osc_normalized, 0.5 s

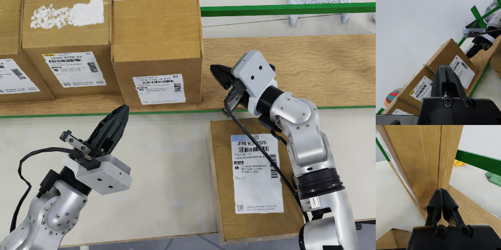R 426 -50 123, 59 76 -27, 79 -61 2, 0. L 310 85 234, 85 -52 8, -31 -62 -72, 0. Camera 79 -10 912, 30 0 -95, 2 -100 0

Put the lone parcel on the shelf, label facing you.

[0.002, -0.001, 0.000, 0.007, -0.004, 0.001, 1.00, -0.001, -0.003, -0.004, -0.004, 0.005, -0.004, 1.00]
